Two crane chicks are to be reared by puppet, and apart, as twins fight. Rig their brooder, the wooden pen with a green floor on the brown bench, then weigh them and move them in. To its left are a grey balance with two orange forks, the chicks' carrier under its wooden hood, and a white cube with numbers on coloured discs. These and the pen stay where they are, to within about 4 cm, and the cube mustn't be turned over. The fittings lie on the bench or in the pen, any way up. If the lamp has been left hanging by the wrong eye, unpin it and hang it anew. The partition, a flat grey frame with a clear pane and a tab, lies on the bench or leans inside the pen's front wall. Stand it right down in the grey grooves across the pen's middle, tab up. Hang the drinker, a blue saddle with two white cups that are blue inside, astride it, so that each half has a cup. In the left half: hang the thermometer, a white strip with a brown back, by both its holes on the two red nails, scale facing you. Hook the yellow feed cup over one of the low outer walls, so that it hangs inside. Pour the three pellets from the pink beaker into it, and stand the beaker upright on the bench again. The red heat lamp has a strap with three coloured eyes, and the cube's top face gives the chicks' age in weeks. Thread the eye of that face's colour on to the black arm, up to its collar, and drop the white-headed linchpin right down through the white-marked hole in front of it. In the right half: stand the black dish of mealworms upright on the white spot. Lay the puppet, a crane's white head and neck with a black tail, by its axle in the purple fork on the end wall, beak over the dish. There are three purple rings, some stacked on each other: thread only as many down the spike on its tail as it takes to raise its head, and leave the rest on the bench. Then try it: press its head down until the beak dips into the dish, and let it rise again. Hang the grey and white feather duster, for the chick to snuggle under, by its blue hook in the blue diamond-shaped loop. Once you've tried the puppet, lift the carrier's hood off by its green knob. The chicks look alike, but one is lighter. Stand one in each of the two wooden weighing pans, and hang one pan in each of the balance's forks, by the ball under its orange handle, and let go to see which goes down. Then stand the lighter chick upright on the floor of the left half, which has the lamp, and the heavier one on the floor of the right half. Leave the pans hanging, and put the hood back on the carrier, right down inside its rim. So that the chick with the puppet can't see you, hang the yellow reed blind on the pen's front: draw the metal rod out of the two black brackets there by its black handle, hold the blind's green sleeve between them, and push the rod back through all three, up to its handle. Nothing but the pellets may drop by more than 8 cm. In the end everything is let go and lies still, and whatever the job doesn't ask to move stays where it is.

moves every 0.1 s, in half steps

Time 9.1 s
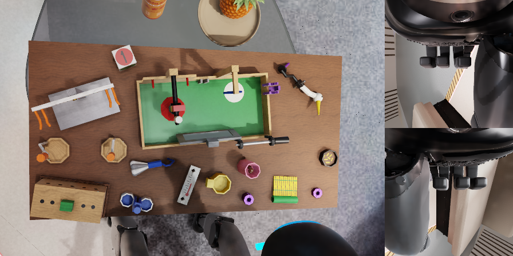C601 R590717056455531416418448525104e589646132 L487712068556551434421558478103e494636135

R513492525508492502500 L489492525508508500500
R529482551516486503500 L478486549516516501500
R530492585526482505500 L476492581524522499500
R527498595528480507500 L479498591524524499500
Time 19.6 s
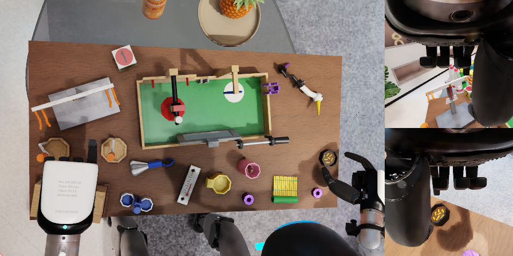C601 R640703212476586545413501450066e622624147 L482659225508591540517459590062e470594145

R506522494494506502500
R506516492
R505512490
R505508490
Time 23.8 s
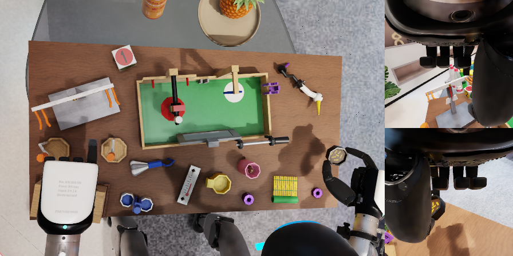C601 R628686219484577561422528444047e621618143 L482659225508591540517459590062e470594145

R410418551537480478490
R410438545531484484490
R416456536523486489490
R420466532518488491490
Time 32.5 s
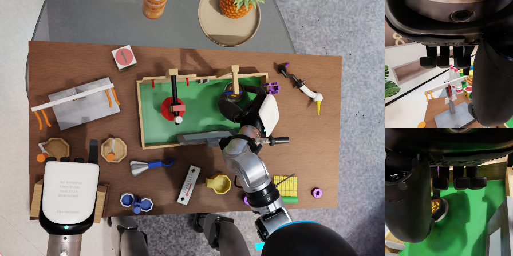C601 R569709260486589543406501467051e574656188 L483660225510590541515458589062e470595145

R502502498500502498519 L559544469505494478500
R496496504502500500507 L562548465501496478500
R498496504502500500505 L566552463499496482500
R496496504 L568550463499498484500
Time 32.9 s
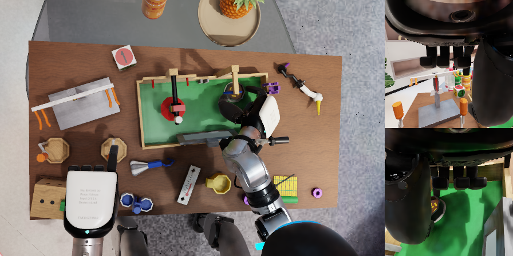C601 R570710260486589543405501467057e574656188 L493667221520587545505453588062e469603144

R490482504502500502505 L568552463497498488490
R484468507502500502505 L568554463494498490490e521570475
R484462509 L561546469494498492500e525562475
R481446519508500502500 L559552469492498496482
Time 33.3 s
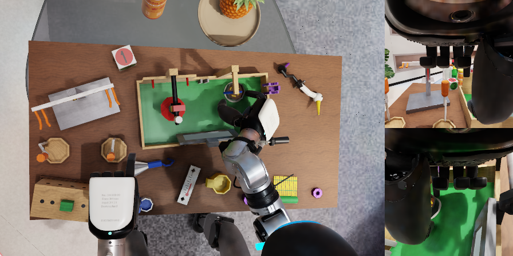C601 R569709256487592538406500467058e573656188 L502676217523586546498454589046e473615141

R477428529512500501500 L557562469488498501482
R482434533514500501500 L543546474490500501495
R489436519522500501500 L535552474490498502500
R490434504530498500500 L533560476490496502500
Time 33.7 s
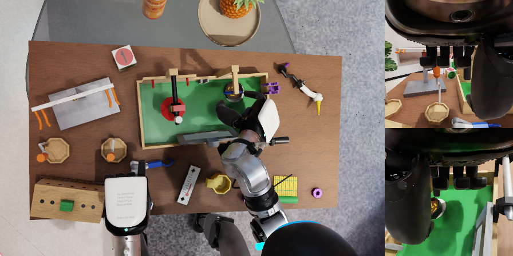C601 R567704255486591539406500467058e572656187 L508686215520588542494458591032e478625140

R490418499538498502500 L529566481488494503500
R486410499542496502500 L523564479488494503500
R488404493546494506500 L517556483490494501500
R489402485548492508500 L515552483490496501500
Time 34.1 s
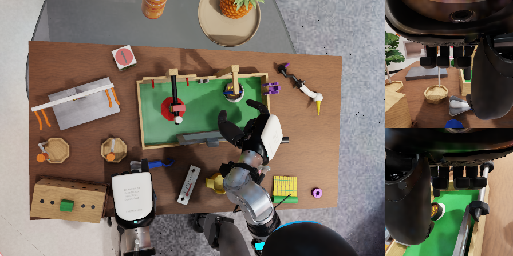C601 R566696249484584551407504464058e575660176 L509697213516591538488464592032e484634140

R491398478553490511500 L518550493494498500500
R491398472553488515500 L520554501
R489414487543490514500 L520538499
R489412485543490518500 L518518493496504498500
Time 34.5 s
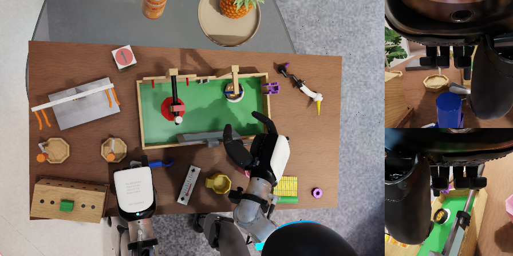C601 R566688241476572565410508457058e585661161 L510705214514592536486466593032e487639143

R499414472543490522500 L518502493
R501426478537492518500 L520496497500504496500
R497418480539490524500 L522496497502506496500
R502418468541488528500 L522496497502506496500
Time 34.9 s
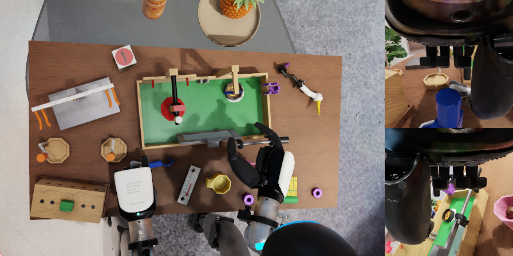C601 R566682232464561571413506451058e596655150 L510706213515592535486466593032e487639143

R503426480537492524500 L516496499
R501422486537492528481e555446471 L510496499
R507428476535490528481e557436475 L506496500
R510434451532486536483 L504498500
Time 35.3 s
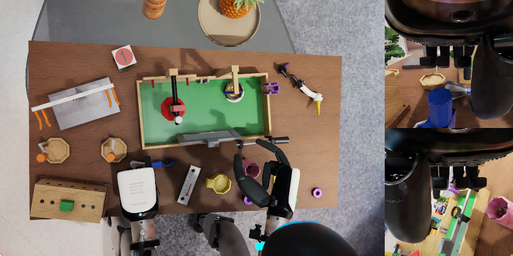C601 R566676224450546574418502443043e608644142 L512705213516592536487466593032e487639143

R507434450530486543491
R507440476526492533500
R501446478520494531500
R497456472513494529500
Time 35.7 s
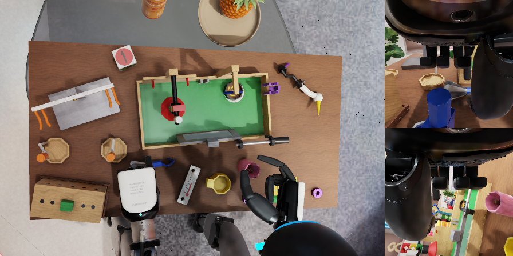C601 R567671217439530573422493438036e613635139 L512705213516592536487466593032e487639143

R496462466509492530500
R497466480509496522500
R491470484505498518500
R489476487501500516500
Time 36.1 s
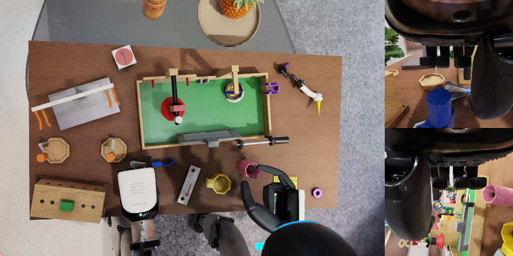C601 R566670212434523571425486435036e614633139 L512705213516592536487466593032e487639143

R487476487499500516500
R488474491499500516500
R488472493501500516500
R490474493501502516500
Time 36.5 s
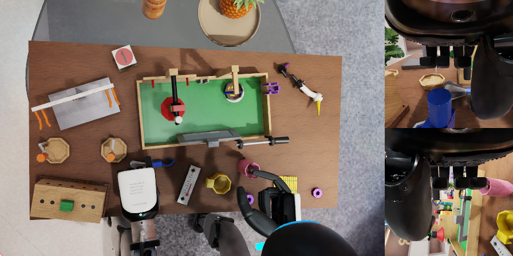C601 R563669209431522569428479434036e614632138 L512705213516592536487466593032e487639143

R492476492499502516500
R494476494501502514500
R498476500503504512500
R500476504504504510500
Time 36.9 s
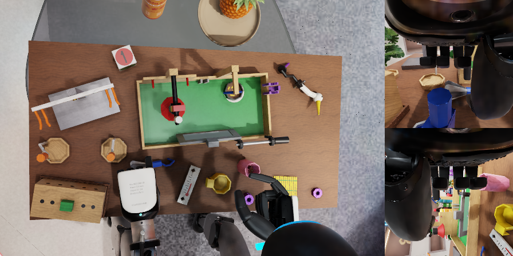C601 R562669208430521568429476434036e614631138 L512705213516592536487466593032e487639143

R502478504504504508500
R502478506504504508500
R502478506504504508500
R502478506504504508500
R502484504504504506500
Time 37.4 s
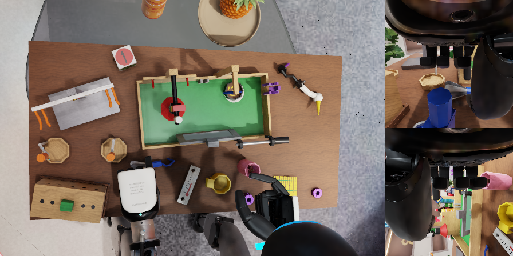C601 R562667208430519569429475435036e614631137 L512705213516592536487466593032e487639143

R504490502
R502494502
hold
hold
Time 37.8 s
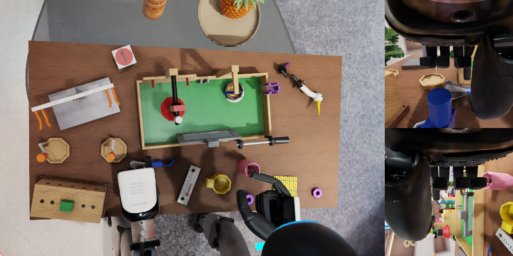C601 R562666208431518570428474435036e614631137 L512705213516592536487466593032e487639143

hold
L504508506
L509514512
L509516512
L508514508
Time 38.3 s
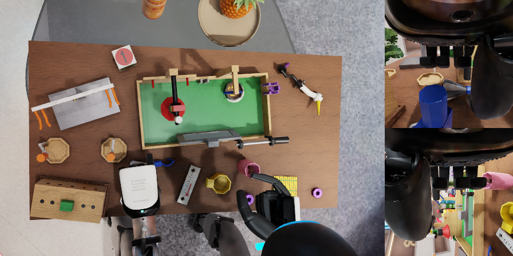C601 R562666208431517570428474435036e614631137 L513707215516592536488466593032e488640144

L506516506
L506518506
L506518504
L504510504
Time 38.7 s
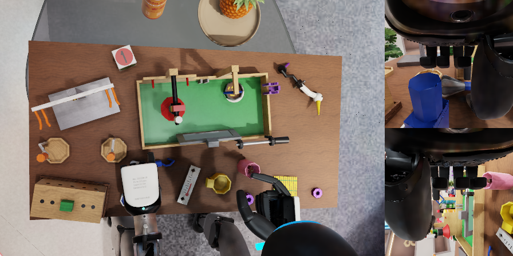C601 R562666208431517570428474435036e614631137 L513709215515592536489466593032e489642146

L502506502
L502508502496498496488
L502508502496498496488
L502508502498498498487
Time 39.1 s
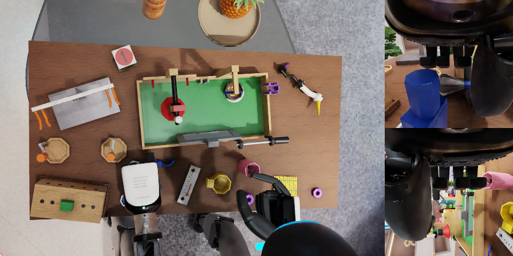C601 R562666208431517570428474435036e614631137 L514710215516592535489467594017e489642146

L500506502500498498491
L500504502500498498491
L500504500498498498491
L500504500498498498491
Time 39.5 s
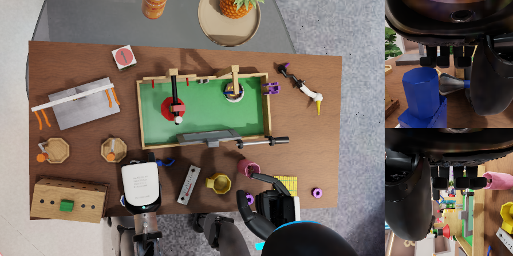C601 R562666208431517570428474435036e614631137 L514711215516592536488466593014e489642146

hold
hold
hold
L500504498
hold
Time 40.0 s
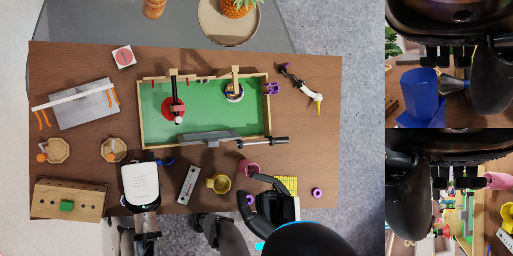C601 R562666208430517570428474435036e614631137 L514711216517592536488466593014e489642146

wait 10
L502482496
L504460496
L516440499
L524430505506502502491
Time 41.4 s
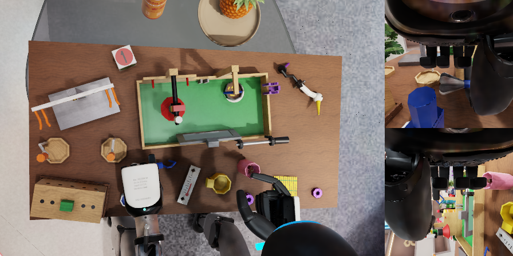C601 R562666208430517570428474435036e614631137 L515706214517593533486470594014e488641144

L526430505508502502491
L524430503508502504491
L516450505506502502491
L508468508506502502491
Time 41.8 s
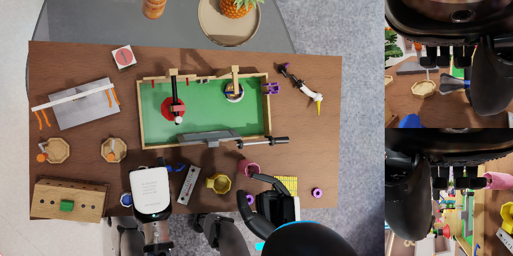C601 R562666208430517570428474435035e614631137 L519698214517593533487469594014e489639143

L502482506506502502491
L500484506506502502491
L500486508506502502491
L500486508506502502491
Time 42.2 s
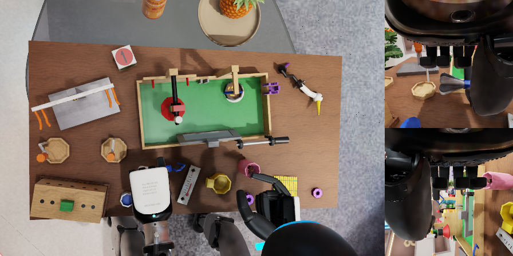C601 R562666208430517570428474435035e614631137 L519697214517593533487468594014e488639143

L500490506
L502492504
L500496502
hold
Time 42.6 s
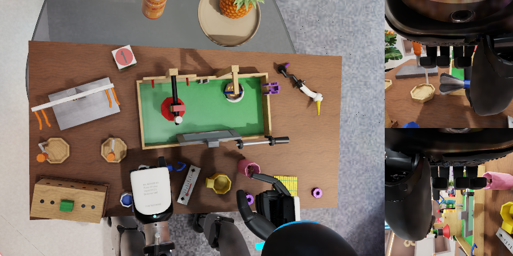C601 R562666208430517570428474435035e614631137 L519696214517592535488467594014e488639142

hold
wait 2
L518484501509502486491
L534468502517504471491
L548458504520506459491
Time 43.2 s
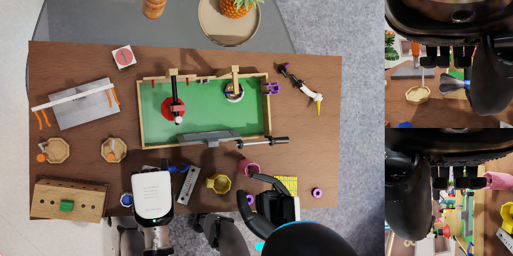C601 R562666208430517570428474435035e614631137 L522692214525588540486462591014e487637141

L553452509520504455491
L553448513518502453491
L551448515516500453491
L549448518514500451491
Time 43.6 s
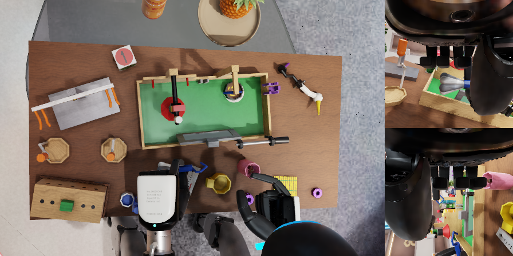C601 R562666208430517570428474435035e614631137 L530683217547573549477456587014e486635140

L547450518512500451491
L547454520510498451491
L545456522510496451491
R501488526496494504507 L543462526506496452491
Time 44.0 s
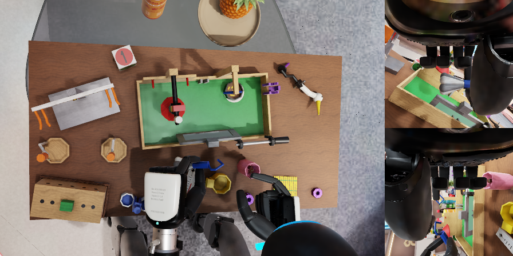C601 R562666209430517569429474435035e614631138 L538675220564555554465458584014e486637141

R501478550492490508507 L541468526504496454491
R505478554492492508500 L531478520502498464491
R505494550492496508506 L529486519502498468491
R500508544492496508506 L529488521502498468491
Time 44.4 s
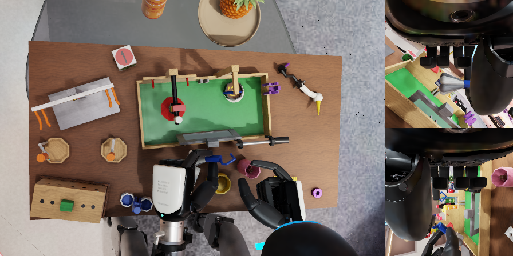C601 R561664216425517564434468432036e619630145 L544671224573539556456463582014e488640144

R500512542494496506505 L527490521500498468491
R502510530496498504500 L519492515499498476491
R499510524 L517494513499498480491
R497508520498500500500 L515496513499498482491
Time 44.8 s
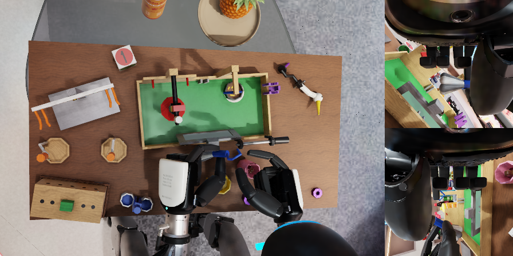C601 R560666221423517562437464431037e619633148 L547671226577529557452468582014e491643147

R495508518 L515496513499500482491
R493510516 L515496511499500482491
R493504516 L515496513499498482491
R493506516498500502500 L513496513499498482491
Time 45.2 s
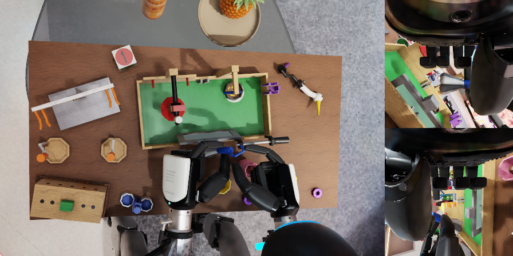C601 R558667223423517561437464431037e618635149 L550671228579524557450472582014e492645149

R495506514 L513496511499498486491
R499502512 L508496508499500490491
R502502508 L504494504500500492491
R504500506 L504494504500500492491
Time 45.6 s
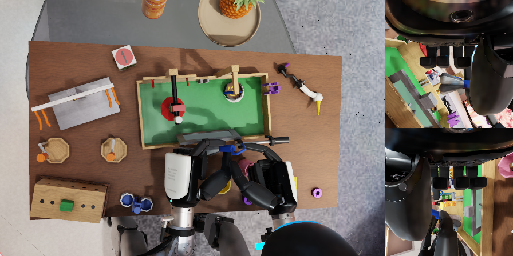C601 R558668224423518561438462431037e618637150 L551671229580521557449473582014e493646150

R504498506 L502494504500500494491
R504498506 L502496504
R504498506 L502496502
R504496506 L502496502
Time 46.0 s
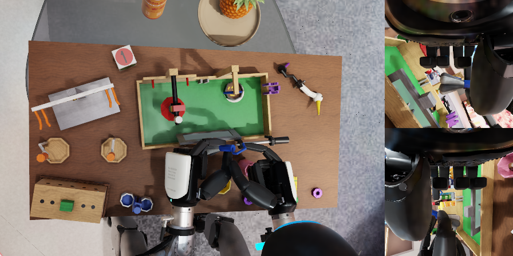C601 R558668224423518561438462432037e618637150 L551670229580520557448474582014e493646150

R504496506
R502496504
R502496502
R500498502
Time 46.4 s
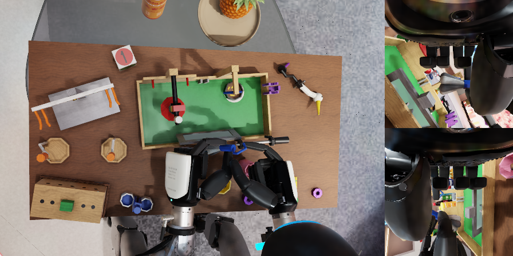C601 R558668225423517561437462432037e617637150 L551670229580519557448474582014e493646150

hold
hold
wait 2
R490502504500498500500
R483502511
